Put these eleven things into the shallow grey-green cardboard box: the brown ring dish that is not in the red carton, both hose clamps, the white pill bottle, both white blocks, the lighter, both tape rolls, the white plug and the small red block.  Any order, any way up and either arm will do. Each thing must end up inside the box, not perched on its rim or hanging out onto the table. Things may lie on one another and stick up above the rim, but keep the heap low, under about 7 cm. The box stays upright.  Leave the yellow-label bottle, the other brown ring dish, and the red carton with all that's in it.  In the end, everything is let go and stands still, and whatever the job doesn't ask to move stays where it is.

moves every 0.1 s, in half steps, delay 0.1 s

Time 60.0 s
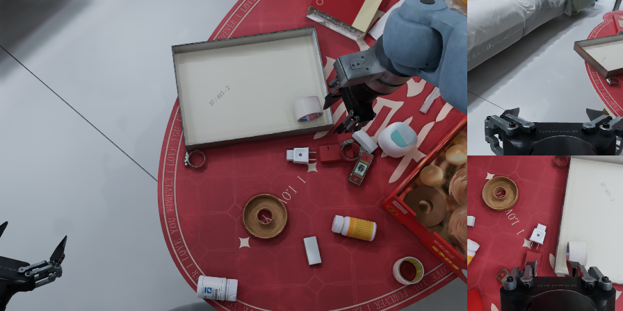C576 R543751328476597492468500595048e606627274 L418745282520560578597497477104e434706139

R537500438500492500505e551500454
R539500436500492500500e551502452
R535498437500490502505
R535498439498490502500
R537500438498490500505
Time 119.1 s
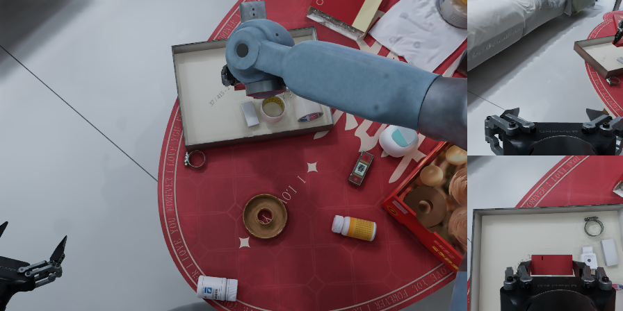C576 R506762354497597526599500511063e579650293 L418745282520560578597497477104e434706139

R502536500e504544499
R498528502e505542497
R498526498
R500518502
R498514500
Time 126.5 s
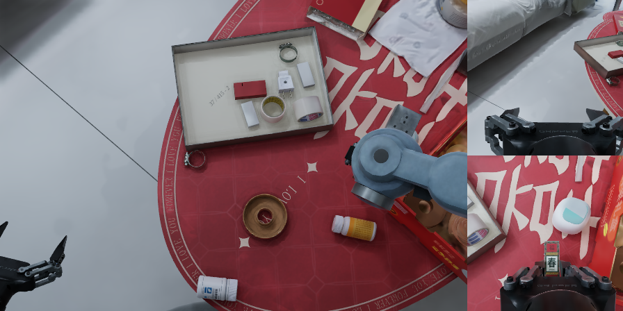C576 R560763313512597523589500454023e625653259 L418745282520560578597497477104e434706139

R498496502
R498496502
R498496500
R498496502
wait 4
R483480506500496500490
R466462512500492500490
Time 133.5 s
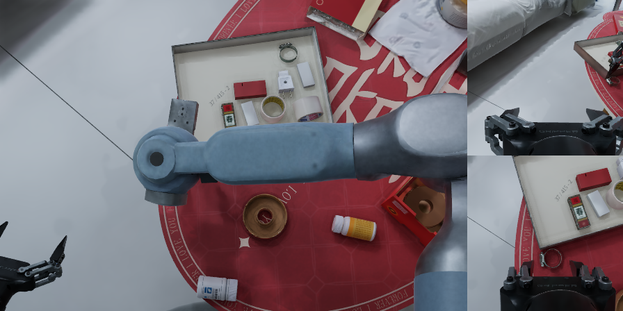C576 R480765316503597526599500486056e564667294 L418745282520560578597497477104e434706139

R498512498500502500500
R498512498
R498508498
R500504498
hold
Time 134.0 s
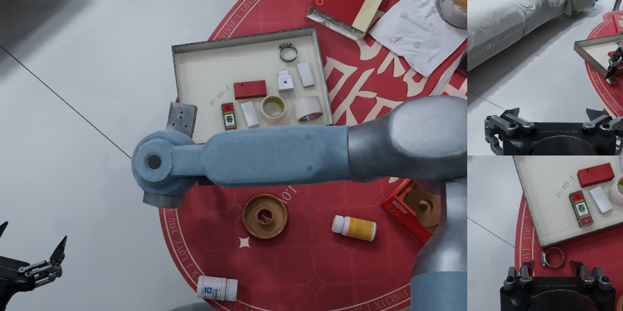C576 R479768316504597526599500485056e563668294 L418745282520560578597497477104e434706139

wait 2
R503510503500490500500
R508520506500478500500
R512526506498484498500
R507524505
R501520506
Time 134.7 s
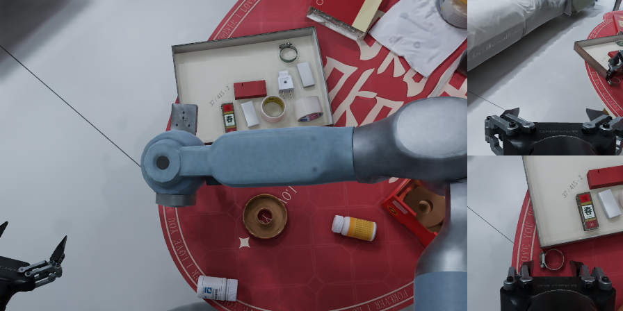C576 R480771317501597526600500496056e564669294 L418745282520560578597497477104e434706139

R501516504
R500508502500500500460
R500502500500500500460
R500500500500500500460
R500500500500500500461
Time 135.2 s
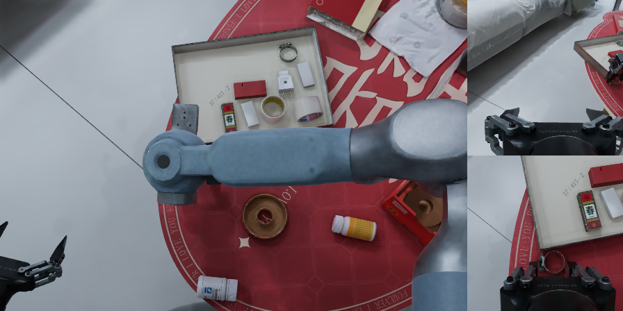C576 R480774317501597526600500496039e564670294 L418745282520560578597497477104e434706139

R500500500500500500461
R500500500500500500461
R500486500
R500474500
R498454502
R500444502
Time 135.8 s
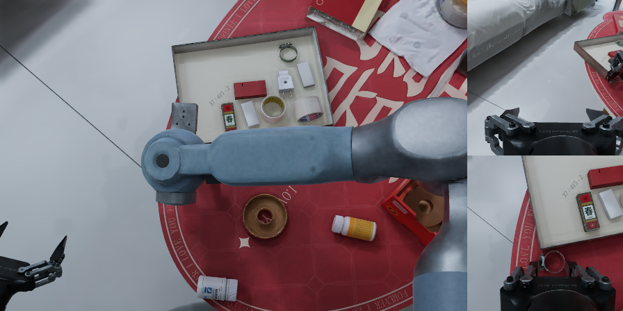C576 R480771317501597525600500496039e564669294 L418745282520560578597497477104e434706139

R498452502
R498466502
R502484500
R500492502
hold
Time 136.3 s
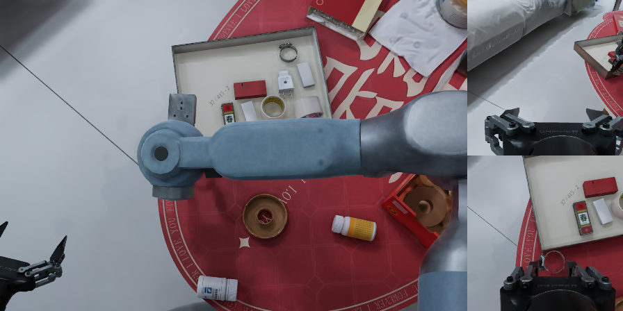C576 R480763317501597526600500496039e566664295 L418745282520560578597497477104e434706139

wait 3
R506492517500486500490
R509486533500472500490
R513488538502468500490
R512496534502468500490
R511500530500468500490
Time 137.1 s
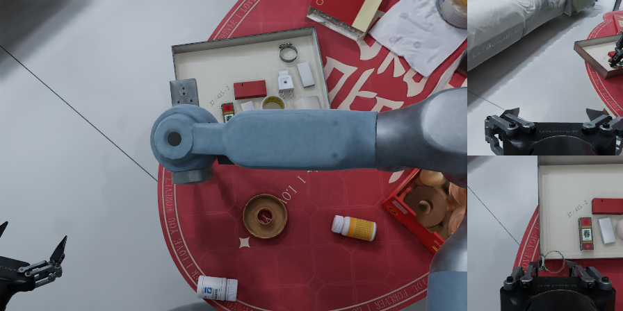C576 R481761323496597525599500516039e570661294 L418745282520560578597497477104e434706139

R511500530500468500490
R510502528502468500490
R510504526502468500490
R510506526500468498490
R512506528500468498490
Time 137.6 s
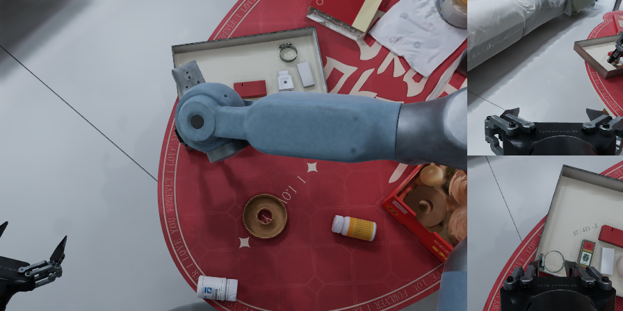C576 R482761329488597523589500546039e575657294 L418745282520560578597497477104e434706139

R510512528500468500490e498462502
R512516526500470500490e493456504
R514522526503468497490
R510530518502468498490
R508524506498482498490e472460504
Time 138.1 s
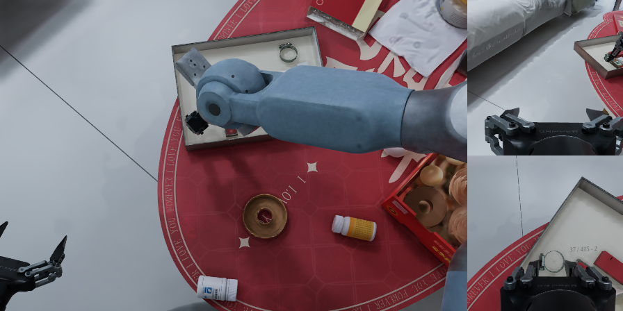C576 R484765335481596519570500571039e575651294 L418745282520560578597497477104e434706139

R508516508500494498490e470464505
R502516508502494500490
R504522501
R502520500500496500490e474482504
R500518498e468474503
